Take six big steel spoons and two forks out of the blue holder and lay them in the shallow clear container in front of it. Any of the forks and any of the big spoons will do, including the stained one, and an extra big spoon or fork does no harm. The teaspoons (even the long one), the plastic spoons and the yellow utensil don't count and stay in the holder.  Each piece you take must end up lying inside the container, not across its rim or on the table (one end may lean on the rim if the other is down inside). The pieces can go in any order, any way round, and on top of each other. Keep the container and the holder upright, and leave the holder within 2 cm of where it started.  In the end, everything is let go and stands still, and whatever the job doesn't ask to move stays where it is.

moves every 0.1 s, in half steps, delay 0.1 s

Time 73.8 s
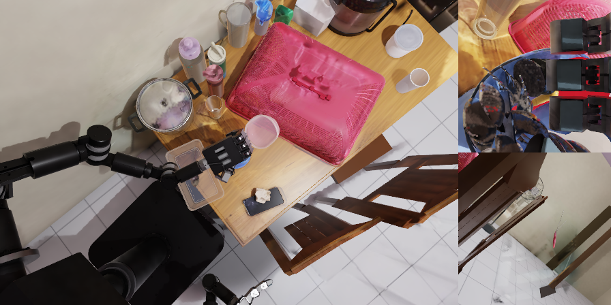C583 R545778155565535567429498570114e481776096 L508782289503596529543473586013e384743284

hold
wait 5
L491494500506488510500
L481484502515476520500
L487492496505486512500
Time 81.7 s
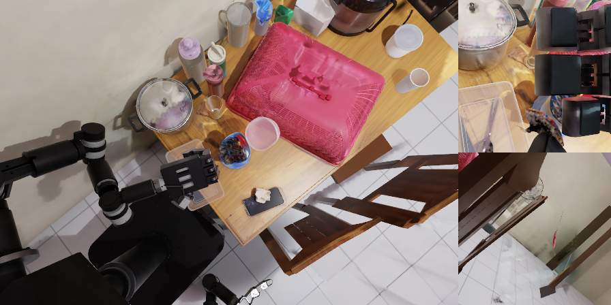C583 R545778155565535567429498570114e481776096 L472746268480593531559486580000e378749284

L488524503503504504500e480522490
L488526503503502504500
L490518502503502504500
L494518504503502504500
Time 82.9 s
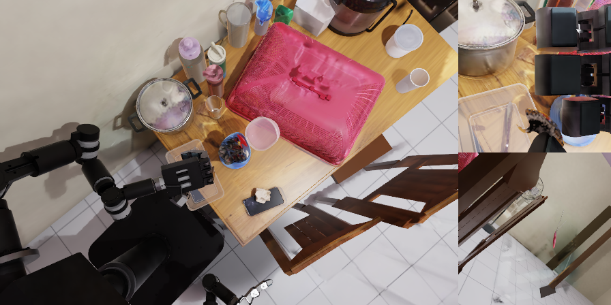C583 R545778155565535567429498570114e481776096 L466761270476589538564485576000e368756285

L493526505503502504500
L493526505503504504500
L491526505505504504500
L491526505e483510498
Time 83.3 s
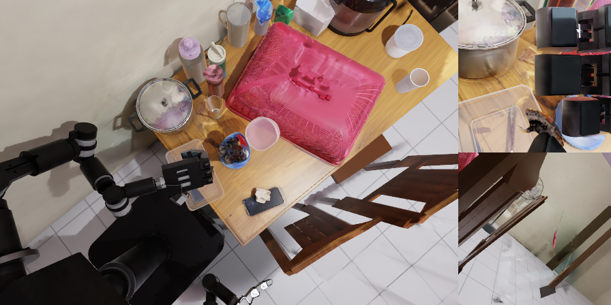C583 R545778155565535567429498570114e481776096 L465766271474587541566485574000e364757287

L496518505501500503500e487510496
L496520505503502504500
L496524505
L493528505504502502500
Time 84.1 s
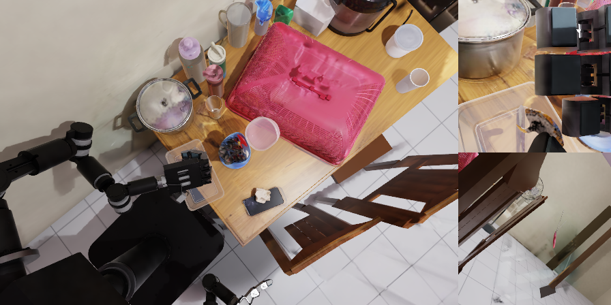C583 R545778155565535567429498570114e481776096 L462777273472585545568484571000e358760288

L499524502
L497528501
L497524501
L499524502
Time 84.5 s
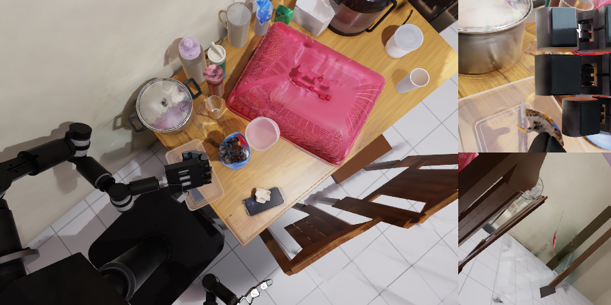C583 R545778155565535567429498570114e481776096 L462782273472585545569485571000e356761287

L500526500
L500526500
L500518500
L502510496
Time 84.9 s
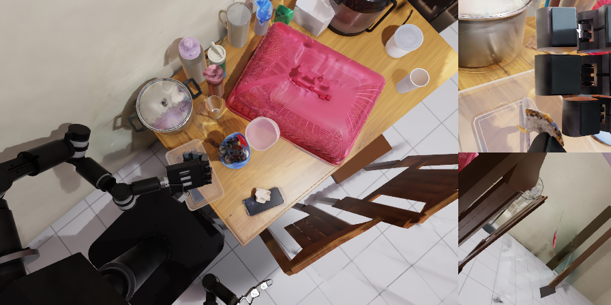C583 R545778155565535567429498570114e481776096 L462787273472584546569484571000e353763287

L503506495
L508512488501502503500
L512516484503504504500
L513514482502504501500
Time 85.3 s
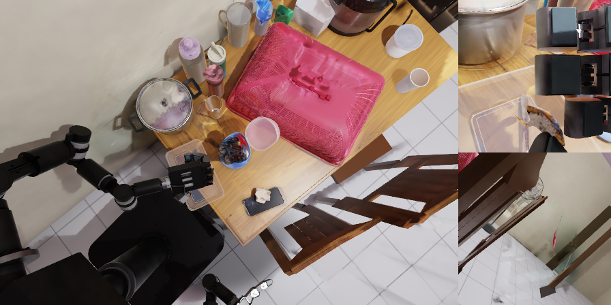C583 R545778155565535567429498570114e481776096 L463790272471584546569485570000e354763285

L513514482502504501500
L510510489
L510512489502504501500
L511518486502506501500
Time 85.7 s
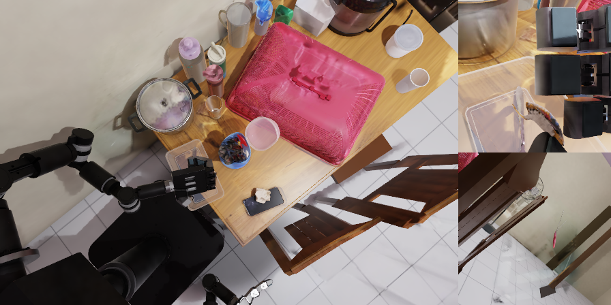C583 R545778155565535567429498570114e481776096 L465792269472583549571484568000e355764283

L511520483502506501500
L511520483
L508512488502502501500
L507512490501504503500
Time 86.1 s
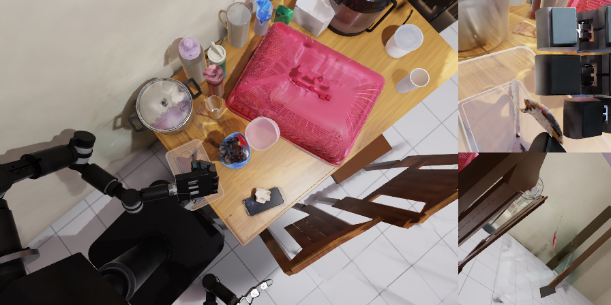C583 R545778155565535567429498570114e481776096 L468797266473582551574484566000e356764281

L508518488501506503500
L509522486
L507522486502504501500
L504512491
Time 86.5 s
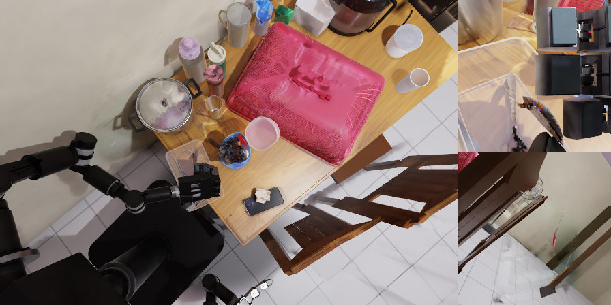C583 R545778155565535567429498570114e481776096 L469800263473581552576484563000e357764279

L504512493502504501500
L504516491
L504516491502504501500
L504516493
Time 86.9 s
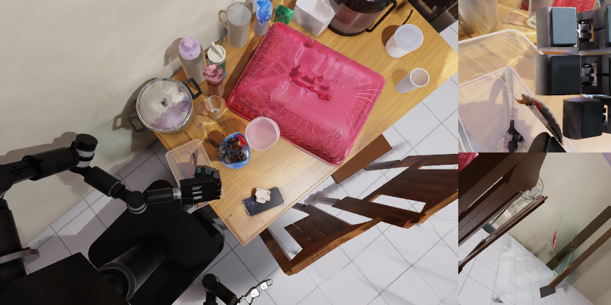C583 R545778155565535567429498570114e481776096 L470804262474580554578484561000e357765278

L504514493
L504512493502502501500
L503508495
L502508496500502500500
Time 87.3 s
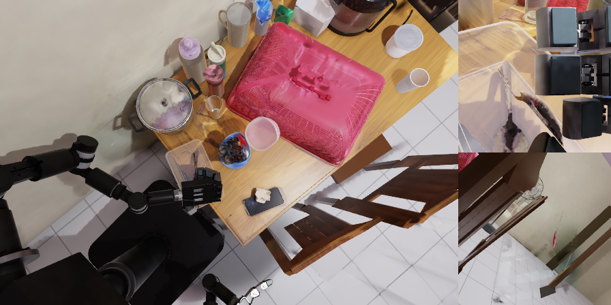C583 R545778155565535567429498570114e481776096 L471807260475579555579484559000e357765277

L502510496
L502510496501502503500
L501508498
L501506498
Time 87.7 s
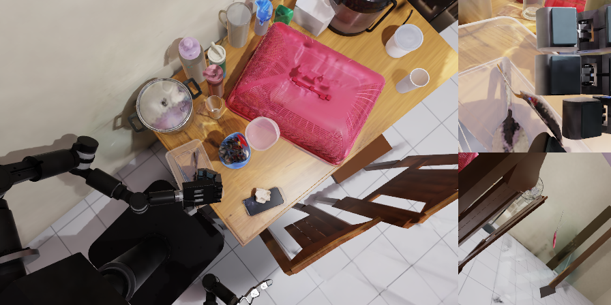C583 R545778155565535567429498570114e481776096 L471809259474579556580485558000e357765276

L501506498500502500500
L502506496
L502506496
L499506497
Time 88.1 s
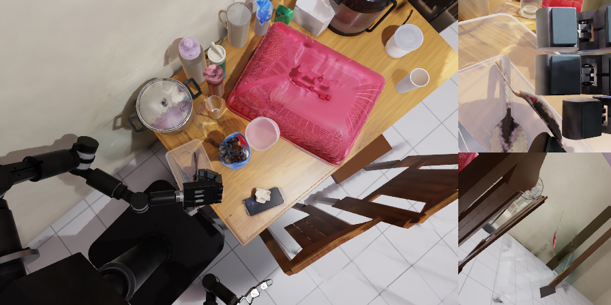C583 R545778155565535567429498570114e481776096 L471810259475579556581485557000e357765276

L499504497500502500500
L501504498
hold
L501504498
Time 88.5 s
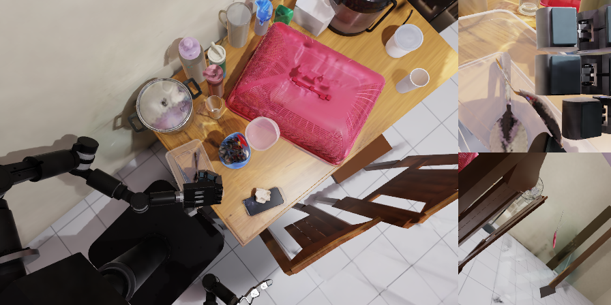C583 R545778155565535567429498570114e481776096 L471811258476579556581485556000e357765276

L501504498502502501500
L501504498
L501504498
L501504498
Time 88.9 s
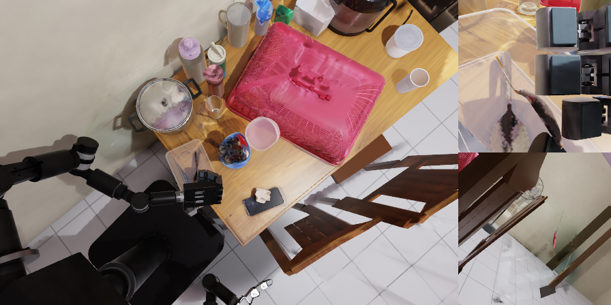C583 R545778155565535567429498570114e481776096 L471812258475578557582485556000e357766275

L501504498
L500504500
hold
hold
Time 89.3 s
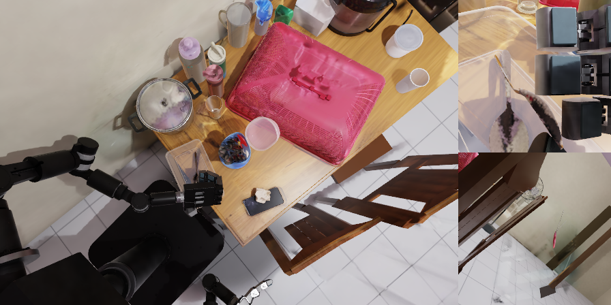C583 R545778155565535567429498570114e481776096 L471813258476578558582485555000e357766275

hold
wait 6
L501500498500502500522
L500500500500500500522
L500500500500500500507
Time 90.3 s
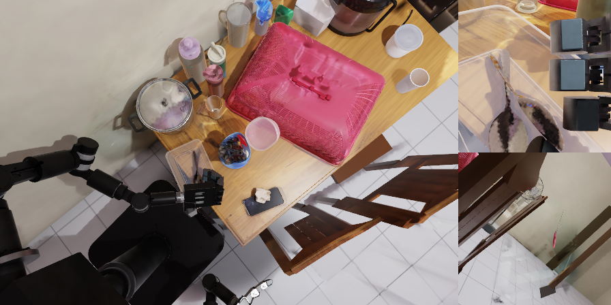C583 R545778155565535567429498570114e481776096 L471813257476578557582485555019e357766275

hold
hold
hold
hold
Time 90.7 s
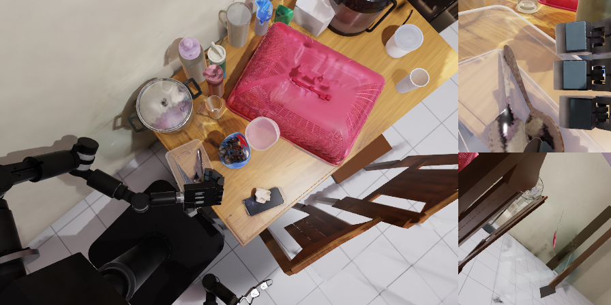C583 R545778155565535567429498570114e481776096 L471813257476578557582485555022e357766275

L497496496
L495494496
L496458498495490488500
L497424496486480478500
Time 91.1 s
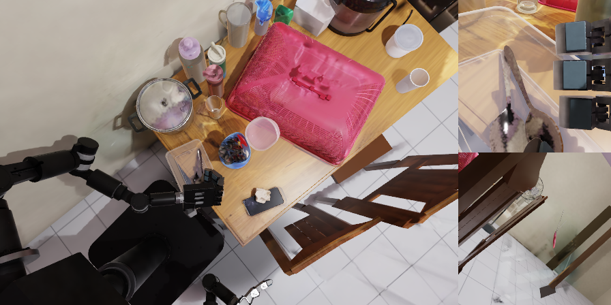C583 R545778155565535567429498570114e481776096 L471811257477579556581484556022e357766275

L502422501485478475500
L506426505487478476500
L513428506487480476506
L521432508485480475506
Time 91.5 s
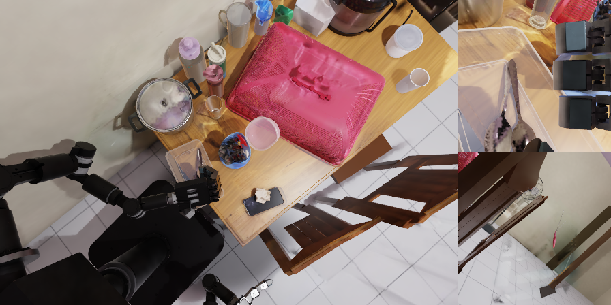C583 R545778155565535567429498570114e481776096 L472794257484588544567477571024e354768270

L534428521487480476507
L545422531488482479507
L558426541494486486513
L567434550495492491511
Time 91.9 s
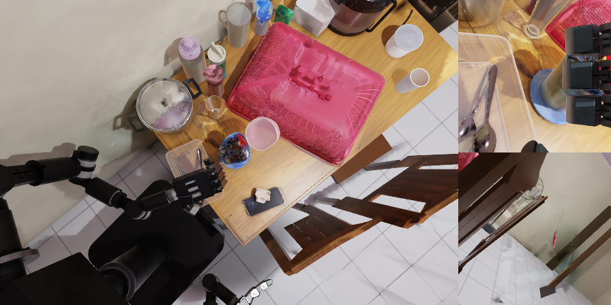C583 R545778155565535567429498570114e481776096 L480778262494594533553475581040e359767266

L560442545496496494513
L550448538498496495510
L536464526
L524476519499498497500
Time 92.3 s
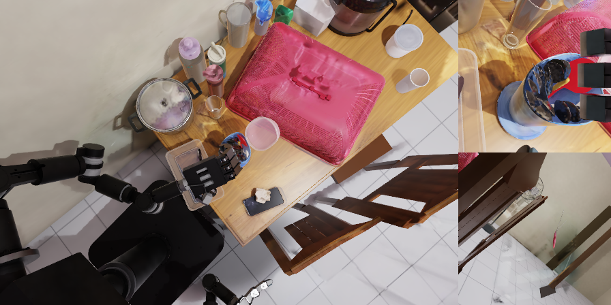C583 R545778155565535567429498570114e481776096 L492767271497595531548474584058e369762268

L512488508
L504498502
hold
hold
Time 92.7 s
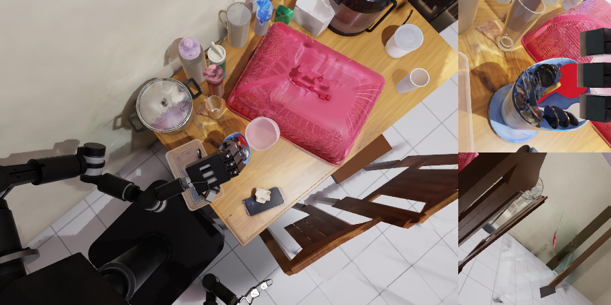C583 R545778155565535567429498570114e481776096 L494765273497595531547474584058e372760268

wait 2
L505506507505500498500
L511516514509502495500
L512518517512502495500
L512516517513502495500
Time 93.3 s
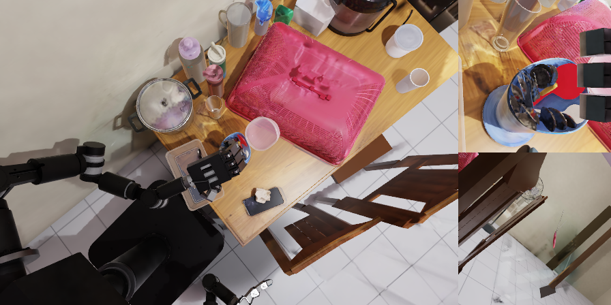C583 R545778155565535567429498570114e481776096 L496767275500594534547470583058e371760269

L512514517512502497500
L512516517512502497500
L514516518513502495500
L512514517513502495500
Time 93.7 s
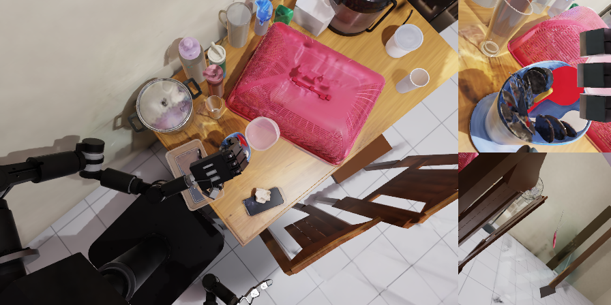C583 R545778155565535567429498570114e481776096 L499771278503591541547462580058e371759273

L512516517513500495500
L511516519512500497500
L511516519512502497500
L511514514511502496500
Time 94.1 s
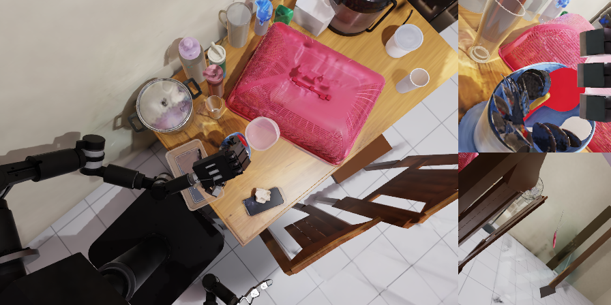C583 R545778155565535567429498570114e481776096 L501775281506587549547454575058e373757275

L506514514507500499500
L506518514
L503512508
L503502508509498495495
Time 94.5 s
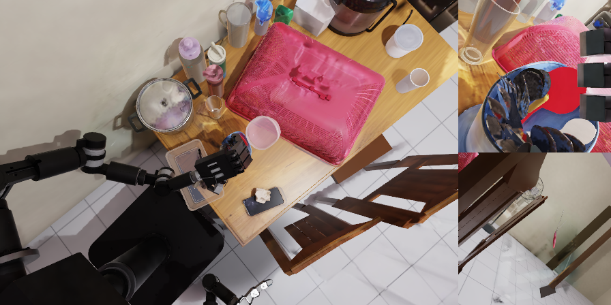C583 R545778155565535567429498570114e481776096 L503777284508585552546450574057e374756277

L505498509513494491495
L505496509513494491500
L505496509513494491500
L495500506510486494492
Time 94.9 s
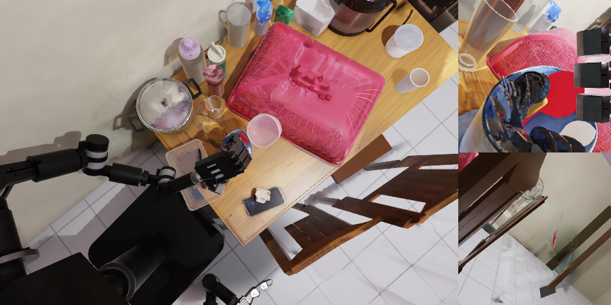C583 R545778155565535567429498570114e481776096 L504777286511580559540442571053e377754274

L486506502505480498492
L486510497502484501496
L487510498499488502495
L490510502496490505496
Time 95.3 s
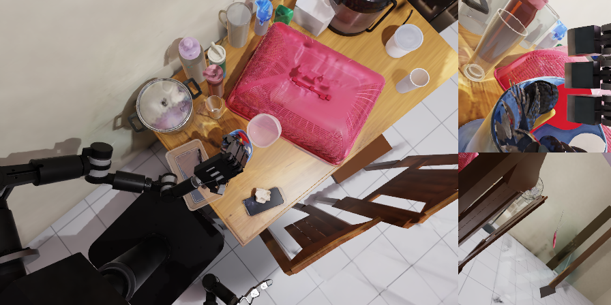C583 R545778155565535567429498570114e481776096 L501778287505577564531438572040e380754268

L493508501493494505495
L497510501489500508496
L498512504486504511495
L499514506482504509496
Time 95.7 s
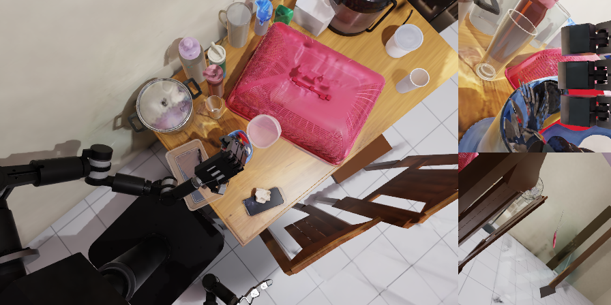C583 R545778155565535567429498570114e481776096 L500779287499580559532444577030e379755266

L500514504480504508494
L499510502488504505500
L501508503488504501495
L503510504486502502500
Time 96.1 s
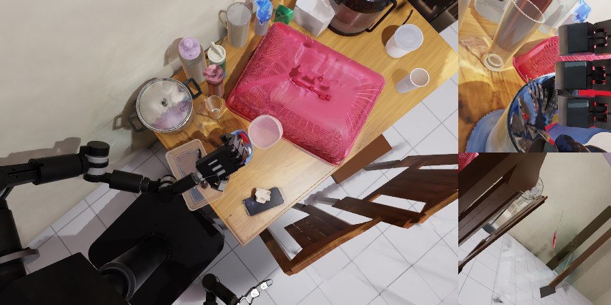C583 R545778155565535567429498570114e481776096 L501781288497587550537455581023e377756269

L503510504485502504500
L501506503490502502500
L499506502490504502500
L501506503489504504500
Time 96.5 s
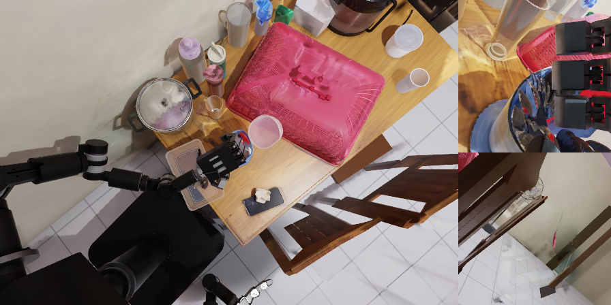C583 R545778155565535567429498570114e481776096 L501782288497591541539463584021e376757271

L503508504489504504500
L504506502489504504500
L501506503489502504500
L502506501490502502500
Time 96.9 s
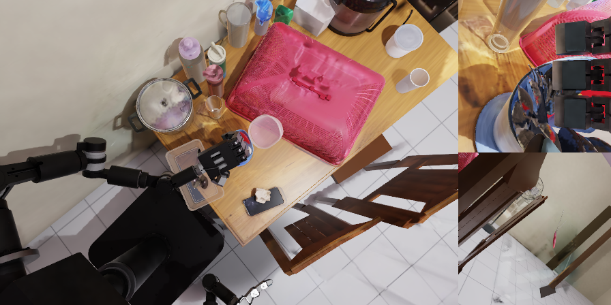C583 R545778155565535567429498570114e481776096 L502783288496594534542471586021e375757273

L502506501492504503493
L502506501492504503493
L502506501489504504500
L501504503491504505500
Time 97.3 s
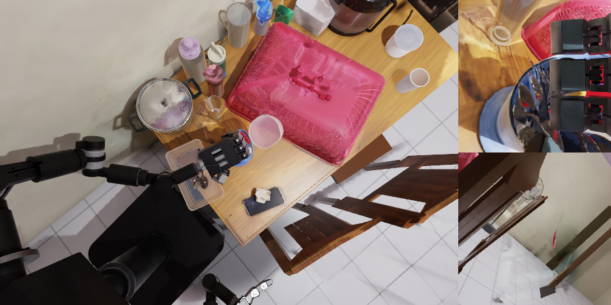C583 R545778155565535567429498570114e481776096 L502784288495596528545477586014e375757274

L502506501490504502500
L503506499490504502500
L504506502489504504500
L502506501490504502500
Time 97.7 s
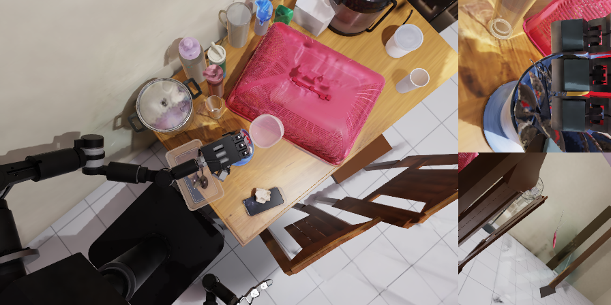C583 R545778155565535567429498570114e481776096 L503784289494598521548484586014e374756275

hold
hold
hold
hold
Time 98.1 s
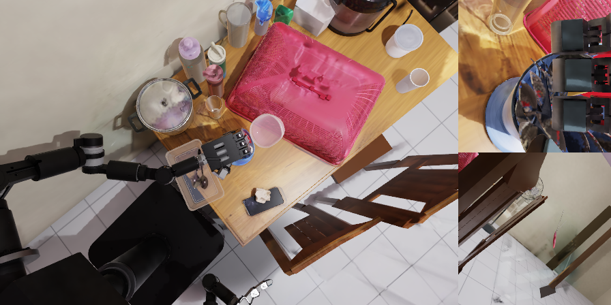C583 R545778155565535567429498570114e481776096 L503784289494598518549487586014e375756275

L495502496497494505500
L491502491497488510500
L491502487496486509500
L493502488495488506500
L494502490496490505500
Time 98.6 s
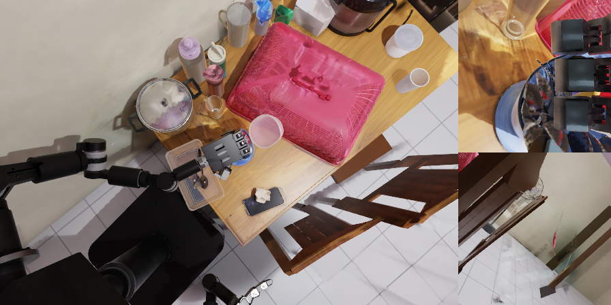C583 R545778155565535567429498570114e481776096 L502784288486598517543490590014e377756271

L495502491496492500500
L495502491495496497500
L495502493495496496500
L495502493495496496500
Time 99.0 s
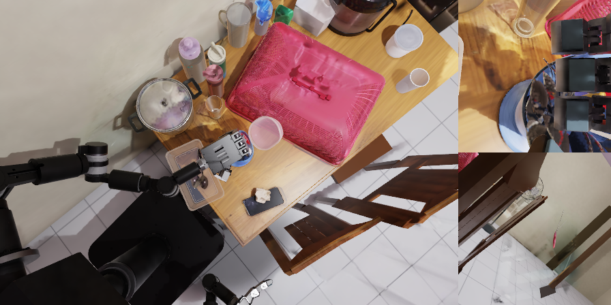C583 R545778155565535567429498570114e481776096 L500785287486598513538493592014e378756268

L496500494496496498500
L496500494495496497500
L496502494
L495502496496498498500
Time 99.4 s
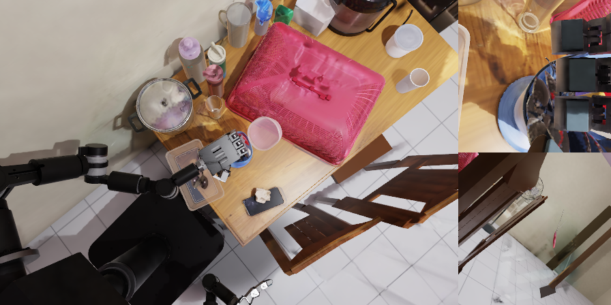C583 R545778155565535567429498570114e481776096 L500784285488599510535495593014e377757267

L497500496
L498502495499498497500
L498502495
L497502496496500498500
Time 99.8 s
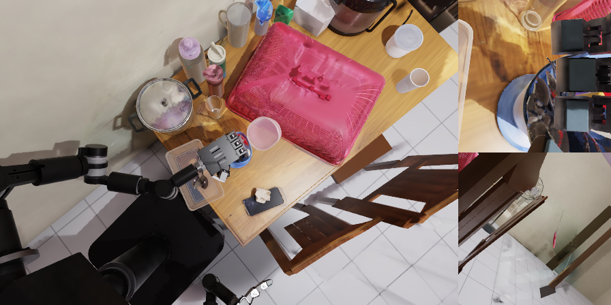C583 R545778155565535567429498570114e481776096 L499784285490599509534495594014e376757266

L497502496
L498502495497500496500
L498502495
L498502495497500496500
